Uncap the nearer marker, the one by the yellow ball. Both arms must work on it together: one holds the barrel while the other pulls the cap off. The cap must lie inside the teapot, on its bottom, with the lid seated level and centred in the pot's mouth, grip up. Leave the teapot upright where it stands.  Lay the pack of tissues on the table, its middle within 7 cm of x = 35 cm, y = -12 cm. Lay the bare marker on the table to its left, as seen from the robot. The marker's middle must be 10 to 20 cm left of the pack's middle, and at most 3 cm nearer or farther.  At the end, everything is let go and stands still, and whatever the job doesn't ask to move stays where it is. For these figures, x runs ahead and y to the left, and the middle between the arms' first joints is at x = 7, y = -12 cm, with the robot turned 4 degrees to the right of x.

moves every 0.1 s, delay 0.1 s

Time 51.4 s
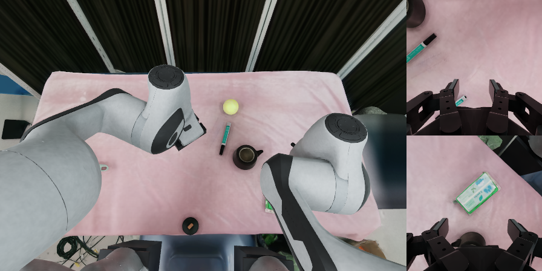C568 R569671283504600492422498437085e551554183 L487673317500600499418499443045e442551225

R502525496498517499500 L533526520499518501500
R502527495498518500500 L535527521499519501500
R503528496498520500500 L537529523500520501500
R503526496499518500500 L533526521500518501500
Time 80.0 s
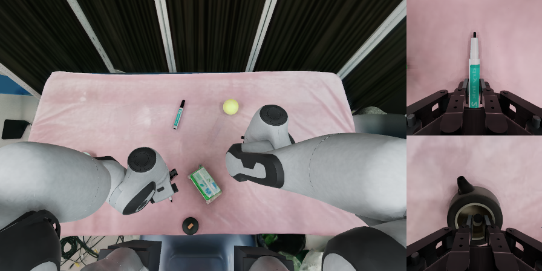C568 R547705312499600498494498400015e559556238 L466716287500600499410499456015e443556242

R503500504501499499514 L503503503500500500519
R503500503501499499508 L503503502500500500519
R503501503501500499508 L503503502500500499519
R501501502 L502502502500500499510
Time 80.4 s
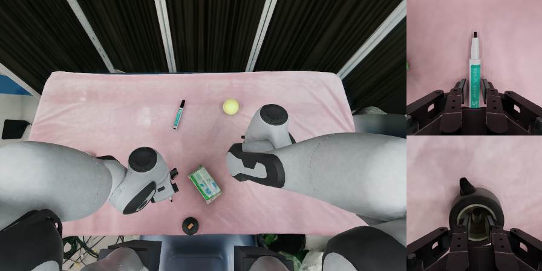C568 R548705313500600499495499400023e560556239 L467717288500600500410500456033e443556243

hold
hold
hold
hold
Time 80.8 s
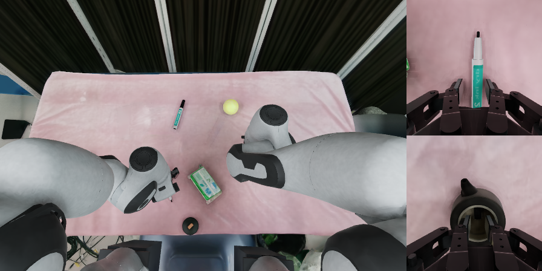C568 R547705313500600500495500400023e559557239 L467717288500600500410500456034e443557244

L498499500
L498499500
L498499500
hold
R500494499 L499492499
R500488499 L500485499
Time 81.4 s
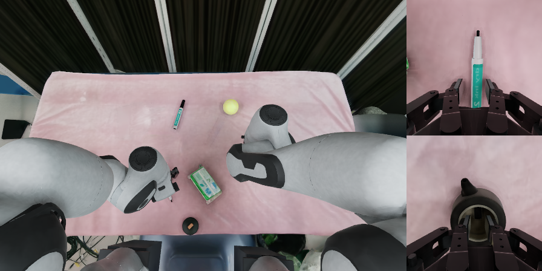C568 R547705313500600500495500400023e559556238 L467717288500600500410500456034e443556243

R499470496 L499466498
R498453492 L497448497
R489452479499496500513 L488439495500501503540
R479457468499492501513 L481436495501502504540
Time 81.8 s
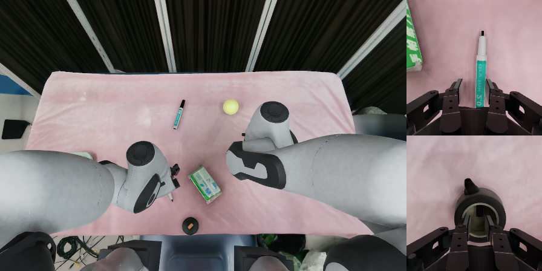C568 R547701314501600501494501400025e559555235 L469711290503600499411502455036e443554236

R472468458499489501509 L475438494501502504540
R478481459498491501500 L479455492501501503538
R479487457498491501500 L475461492500501502529
R479490456498490501500 L471464492499500501520
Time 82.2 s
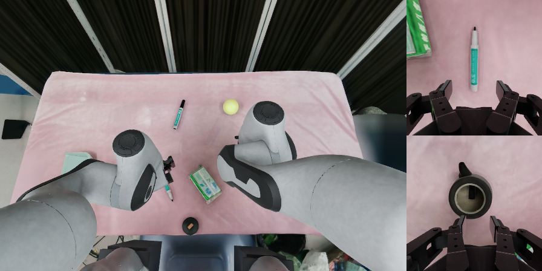C568 R539692308501600502503501400036e556552222 L463694292501600501410501456074e443551211

R475491453498489501500 L467462494498500501511
R480491460498491500500 L473469494
R479491459498491500500 L472467495
R479490457498490500500 L471465496
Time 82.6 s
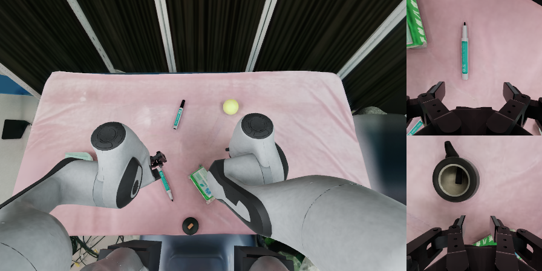C568 R532692299501600501512501401036e554551215 L456686292501600501410502456085e442552200

R476491454498489501500 L466461497
R482491461499491501500 L471467497
R482491459499491501500 L471466498
R481491457499490500500 L472466498499501503500
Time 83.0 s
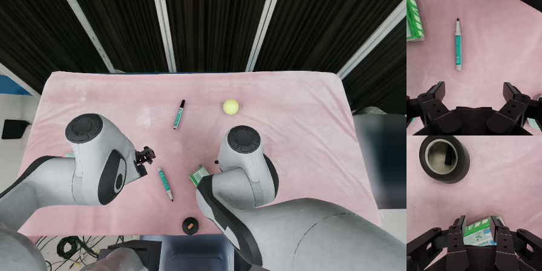C568 R524691291501600501519501402036e553550209 L449678293502600501411502455085e441553192

R477492454499488500500 L469464498498501503500
R474492451499488500500 L473468498498501503500
R474492450499487500500 L477474496498501502500
R475492451499488500500 L482480495498501502500
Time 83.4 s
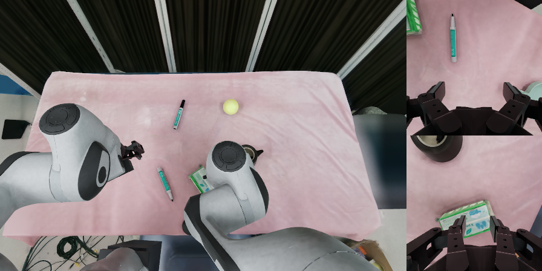C568 R515690281501600501529501404036e554551202 L443670295502600502410503455085e442555186

R476492452499488500500 L487487493497501503500
R476492452499488500500 L490491493497501503500
R477492453499488500500 L492493493497501503500
R477494453499488500500 L493494493497501503500
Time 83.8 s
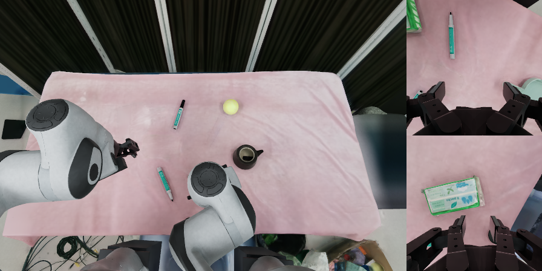C568 R504688268500600501543501410036e556551194 L440667295502600502410503456085e442556184

R477495453499489500500 L493494493497501502500
R478497454498489500500 L493495493497501502500
R483510458498488499500 L495495494
R487522463498487499500 L497496496
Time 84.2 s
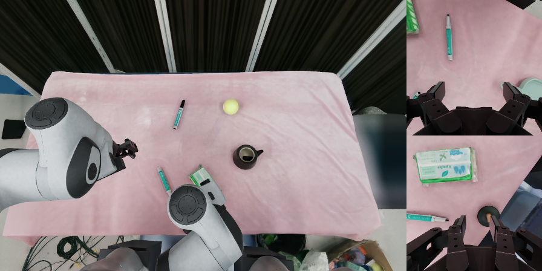C568 R494687256500600501555501416036e557552191 L439666294501600500410501456085e442556184

R491531469498488499500 L499498497
R496527478498492500500
R500530486498493500500
R504529492498494501500 L502501500
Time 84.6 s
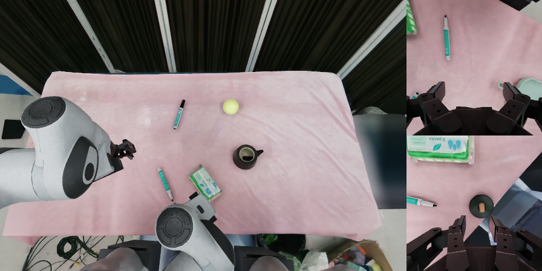C568 R491693250501600501562501422036e555551193 L438665293500600500410500457085e442556183

R505528495499494501500 L502502500
R507526497499494500500 L502502500
R508523498499494499500 L502502500
R509519500499495499500 L502502500
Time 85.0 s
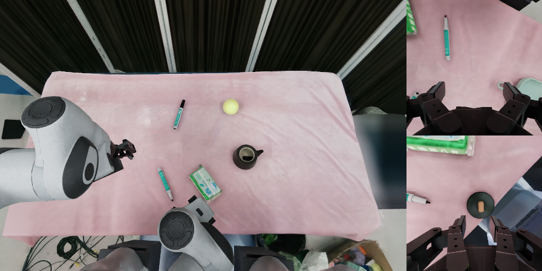C568 R490699248499600501566501425036e550551201 L438665293500600500410500457085e442556183

R509514501499496499500 L502502500
R508513502499496499500 L501502500
R508512502500496499500
R508513502500496499500
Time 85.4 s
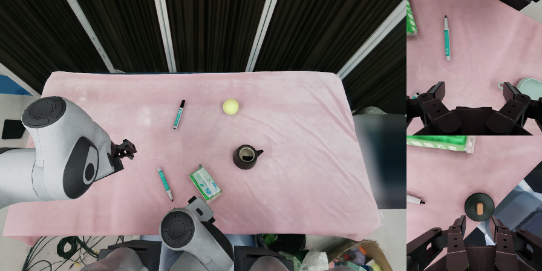C568 R491703248500600500568500427036e547551207 L439665293500600500410500457085e441556183

R507513501500496499500
R507511500
R507508499
R506505500
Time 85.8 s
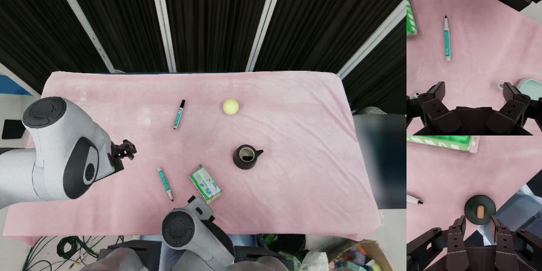C568 R491706248500600500571500429036e545552210 L439665293500600499410500457085e441556183

R506503500
R506502501
R506502501
R506502501
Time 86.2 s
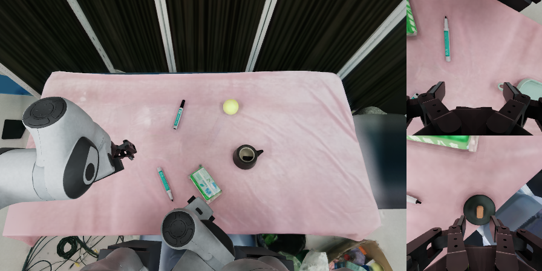C568 R491706248500600500571500429036e545552211 L439665293500600499410500456085e441556183

R506502500
R504501500
R503501499
hold
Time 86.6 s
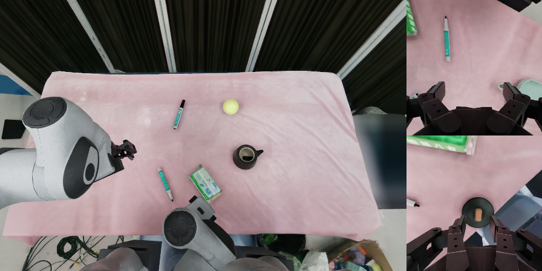C568 R492707248501600500570499429036e545552211 L439665293500600499410500456085e441556183

hold
hold
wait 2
R499504501
R499509502
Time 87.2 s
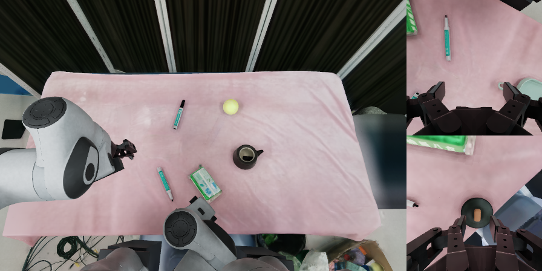C568 R493707248501600500571500430036e544552212 L439665293500600500410500456085e441556183

R499514502
R499518500
R500517498498503501500
R499515497497503501500
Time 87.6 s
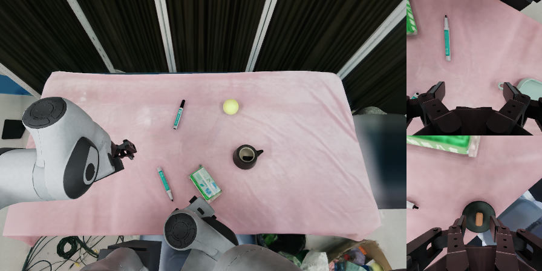C568 R493709249501600502572501431036e543552216 L439665293500600500410500456085e441556183

R499510498497503501500
R499506500498503500500
R498503502
R498501504
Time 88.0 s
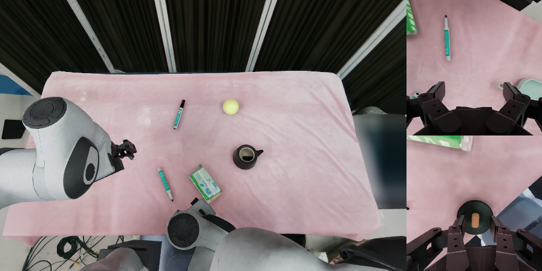C568 R493712247500600500571500430036e542554222 L439665293500600500410500456085e441556183

R497501504
R497501504
R497501503500501500464
R498501501499501500464
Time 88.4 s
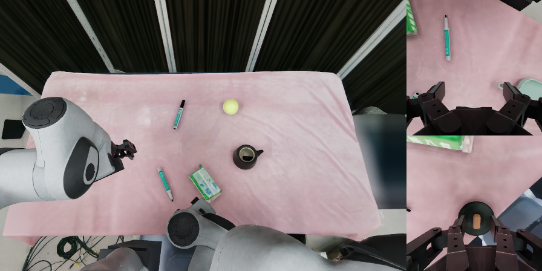C568 R493712248500600500570500429032e542554223 L439665293500600500410500456085e441556183

R498501499499500500468
R499500498500500500478
R499500498500500500487
R500500498500500500490
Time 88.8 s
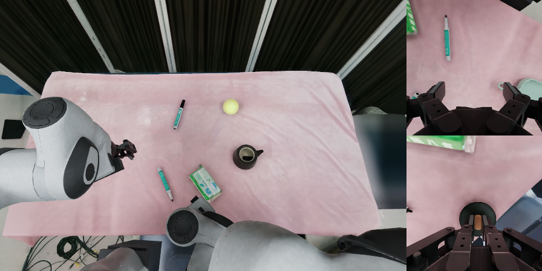C568 R493713249500600500570500429010e542554224 L439665293500600500410500456085e441556183

R500500498500500500490
R501500499500500500490
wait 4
R501494499
R501488499
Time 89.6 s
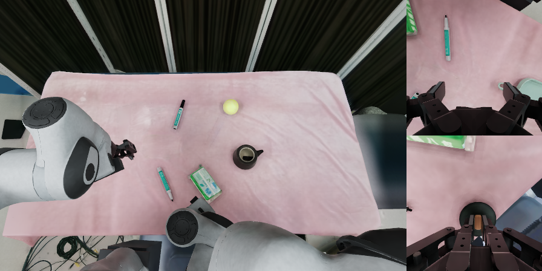C568 R492713248500600500570500428010e542554223 L439665293500600500410500456085e441556183

R502471500
R506454504502497498490
R510435509504496498490e546492388
R508420511505496499490
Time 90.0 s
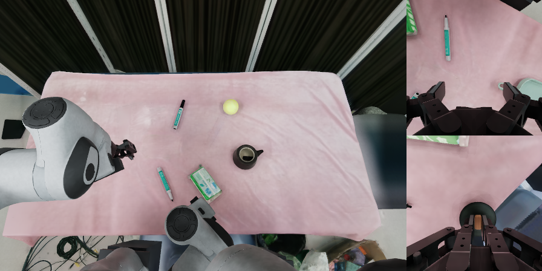C568 R492707247500600495567496426010e545553210 L439665293500600500410500456085e441556183

R515430522506496500490
R525446531505496500490
R533465534503497500490
R539483536
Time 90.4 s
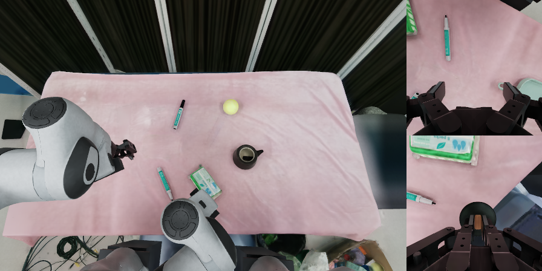C568 R494689253499600500569501427010e556552190 L439665293500600500410500456085e441556183

R543493538
R543498540500498497490
R543499541501497497490
R542499541501497497490
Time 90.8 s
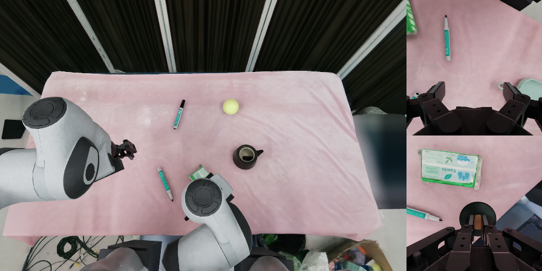C568 R504688264498600500568501427010e557552189 L439665293500600500410500456085e441556183

R540500541500497497490
R538501542500497497490
R536501545500496498490
R534501546501496498490
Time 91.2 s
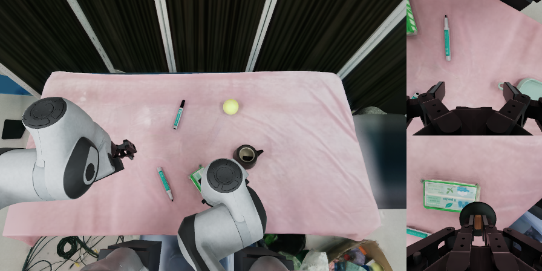C568 R515688274499600499568500427010e556551193 L439665293500600500410500456085e441556183

R534502547501497499490
R535502547501497498490
R535502546500497498490
R535502547500496498490
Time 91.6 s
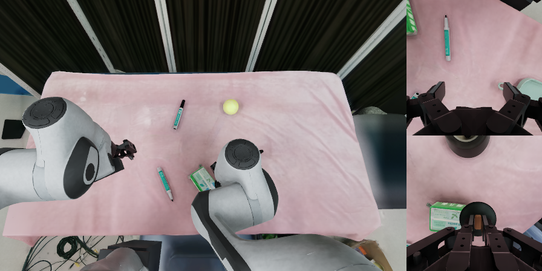C568 R524688285499600500568500426010e555551201 L439665293500600500410500456085e441556183

R535502548500496499490
R535502548501496499490
R536503548501497499490
R537503547501497498490
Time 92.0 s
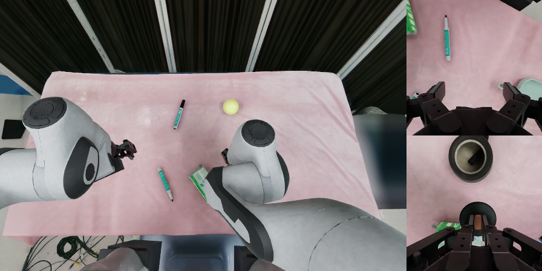C568 R533689296499600499568500427010e555550210 L438665293500600500410500456085e441556183

R535503544501496498490
R527502535500496498490
R523506531500496498490
R520508526501496498490
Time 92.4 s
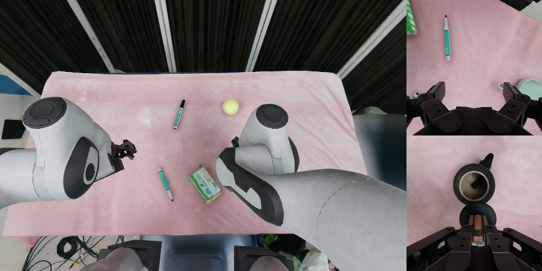C568 R541690306499600499568500426010e556551219 L438665293500600500410500456085e441556183

R519510524501496498490
R518510522501496499490
R517508520501496499490
R515506518501496498490
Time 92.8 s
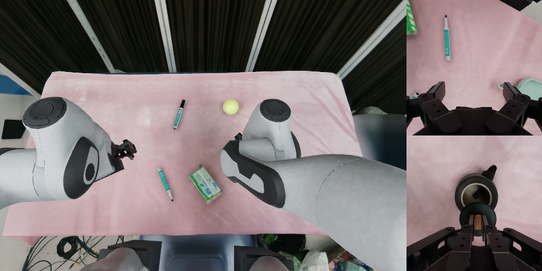C568 R543693309499600499568500427010e557552225 L438665293500600500410500456085e441556183

R513505515501497498490
R511506513502497498490
R509507511502497498490
R509508510502497498490
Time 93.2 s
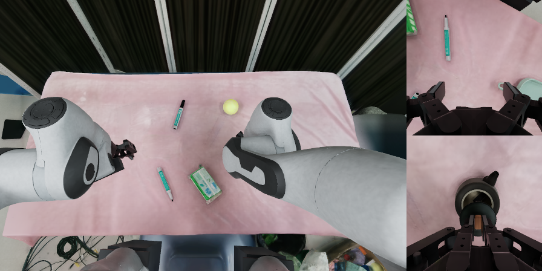C568 R544695311499600499568500427010e557553228 L438665293500600500410500456085e441556183

R509505509501497498490
R509502509501497498490
R509499509502498498490
R509497510502498498490
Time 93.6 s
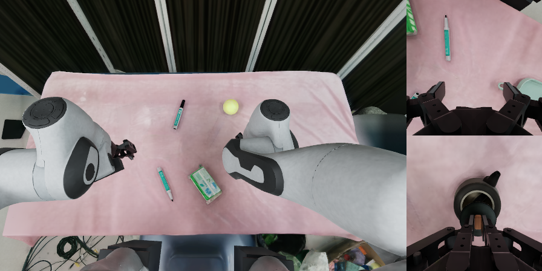C568 R544697311499600498569499427010e557554230 L438665293500600500410500456085e441556183

R509497509502498498490
R509497509502498498490
R507497507
R504498505
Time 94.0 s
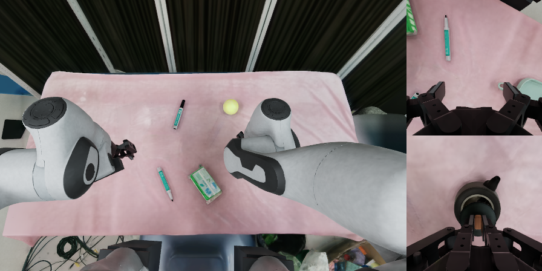C568 R547697313500600499570499428010e558554231 L438665293500600500410500456085e441556183

R500500502
R498500500
R497501499
hold
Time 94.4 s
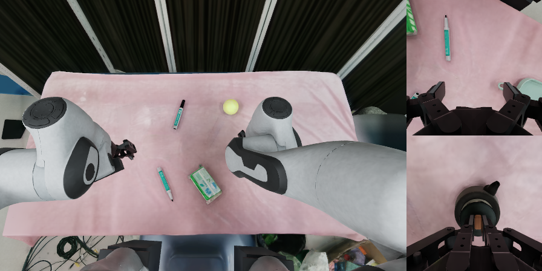C568 R547697313501600500570499429010e558554231 L438665293500600500410500456085e441556183

hold
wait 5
R501503502
R502505504
R502506504
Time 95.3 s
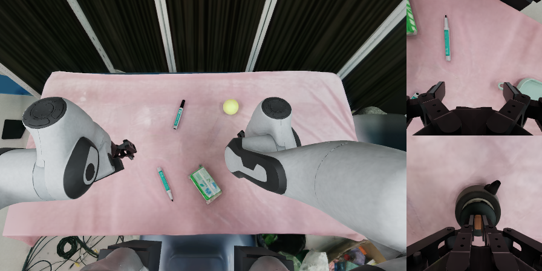C568 R547697314500600500570500429010e558554231 L438665293500600500410500456085e441556183

R502508504
R502509503
R501507502
R501507500
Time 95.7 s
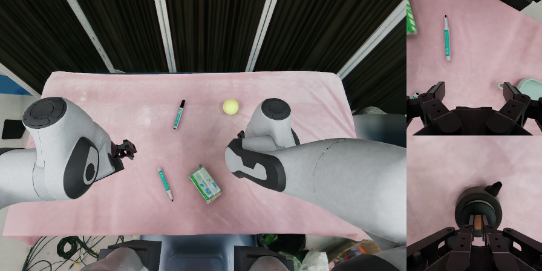C568 R547699314500600500570500429010e558555233 L438665293500600500410500456085e441556183

R502506499
R502504499
R502503499
R502501499
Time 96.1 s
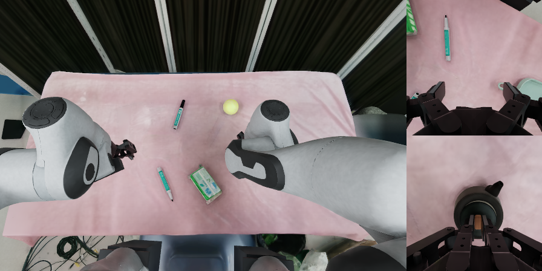C568 R547700314500600500570500429010e558555235 L438665293500600500410500456085e441556183

R502501500
R502500500
R502500500
R502500499
R502500499
R502500499
hold
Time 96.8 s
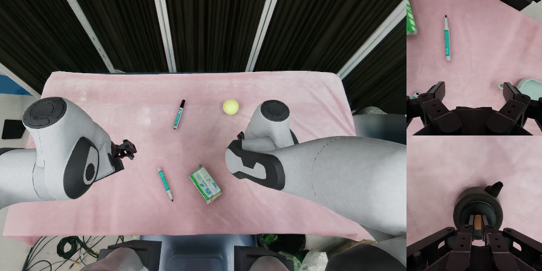C568 R547701314500600500570500428010e558555235 L438665293500600500410500456085e441556183

hold
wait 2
R499501500
R498501500
R498501500500500500526
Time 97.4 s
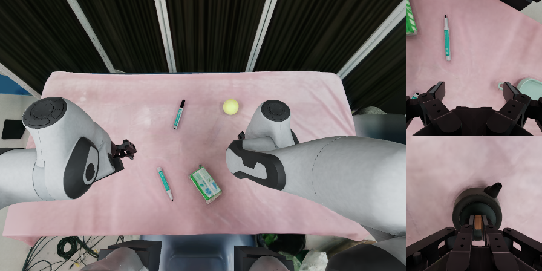C568 R548701314501600500570499428010e558555235 L438665293500600500410500456085e441556183

R498501500500500500526
R498501500500500500524
R498501500500500500515
R498501500500500500506
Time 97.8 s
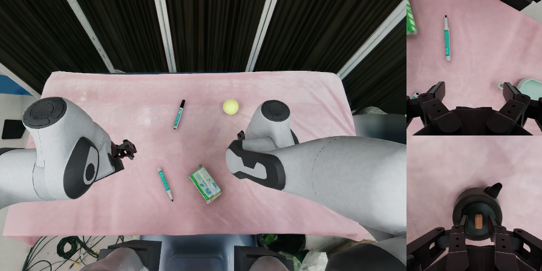C568 R548701314501600500570500429036e558555235 L438665293500600500410500456085e441556183

hold
hold
hold
hold
